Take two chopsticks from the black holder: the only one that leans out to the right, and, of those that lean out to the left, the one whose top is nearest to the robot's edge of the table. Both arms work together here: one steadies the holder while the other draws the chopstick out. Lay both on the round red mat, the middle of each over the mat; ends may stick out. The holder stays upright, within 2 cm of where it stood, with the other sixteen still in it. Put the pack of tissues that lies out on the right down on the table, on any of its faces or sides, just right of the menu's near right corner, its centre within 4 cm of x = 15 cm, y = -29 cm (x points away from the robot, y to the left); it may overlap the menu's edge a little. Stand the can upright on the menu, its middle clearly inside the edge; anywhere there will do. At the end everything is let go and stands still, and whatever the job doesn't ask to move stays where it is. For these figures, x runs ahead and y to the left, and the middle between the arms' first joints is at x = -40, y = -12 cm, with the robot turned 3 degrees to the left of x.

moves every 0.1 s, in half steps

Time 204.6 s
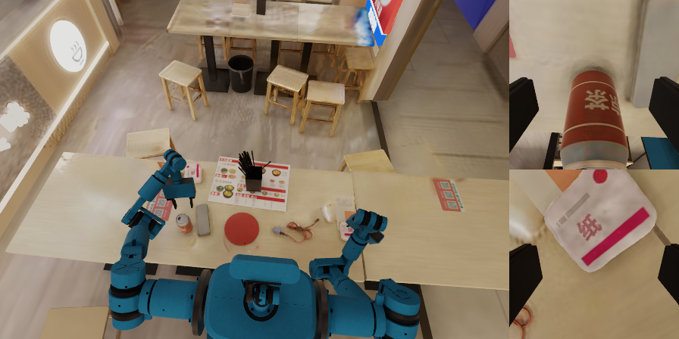C557 R619815367504596527571516431072e589806322 L414817396505594465600499510072e375773363

L495492492492490503500e487478507
L500496498e496494502
hold
hold
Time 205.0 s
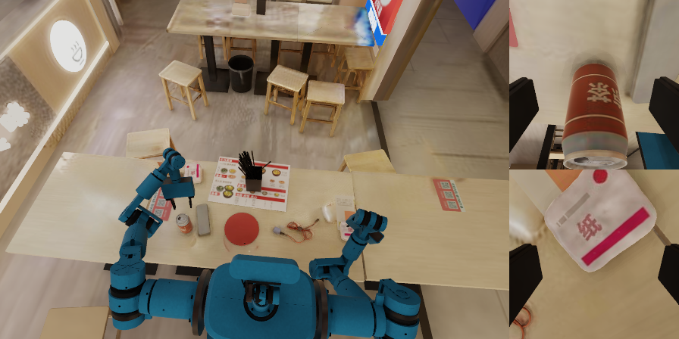C557 R619815367504596527571516431072e589806322 L413817396505593463599500513072e373770363

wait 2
L503504492
L503508484
L504512468
L505514456
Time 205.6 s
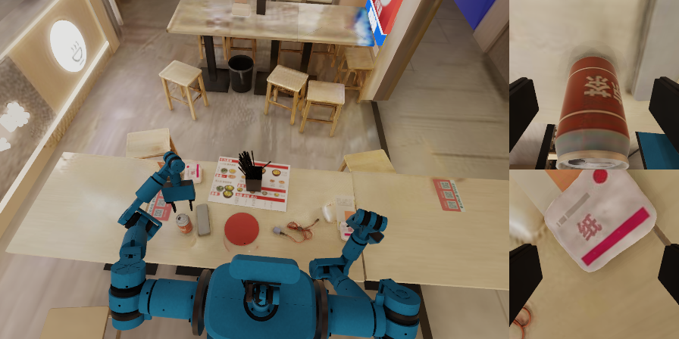C557 R619815367504596527571516431072e589806322 L414818391505593463599500513072e372773361

L506514453
L506514451
L507510455
L505508460
